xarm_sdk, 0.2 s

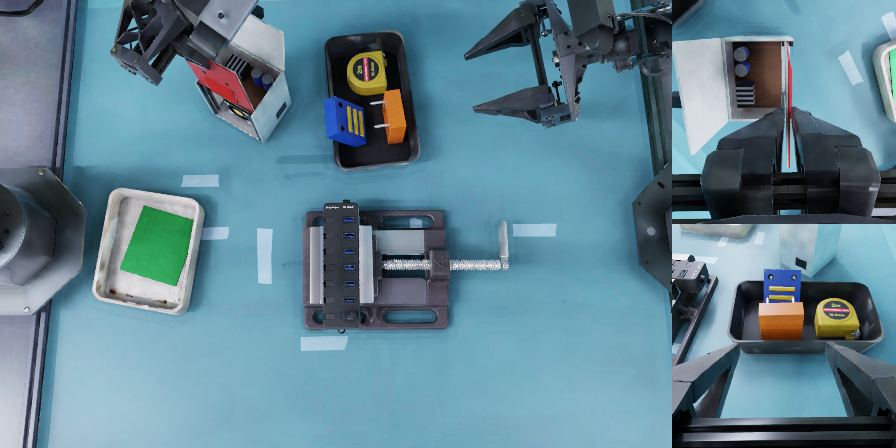R 181 -160 122, -10 92 -38, 99 11 1, 64. L 181 173 193, -11 -16 -98, -85 52 1, 3. Camera -152 4 806, 22 3 -98, 0 -100 -3
right.set_servo_cartesian([181.5, -159.7, 122.5, 178.8, -67.8, 97.5])
right.set_gripper_position(783)
left.set_servo_cartesian([181.1, 173.2, 192.9, 179.3, -11.0, -121.2])
left.set_gripper_position(33)

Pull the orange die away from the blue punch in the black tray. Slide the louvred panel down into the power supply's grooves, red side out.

right.set_servo_cartesian([181.5, -159.7, 122.5, 178.6, -67.8, 97.7])
left.set_servo_cartesian([179.8, 172.6, 185.9, 179.1, -9.6, -121.3])
left.set_gripper_position(0)
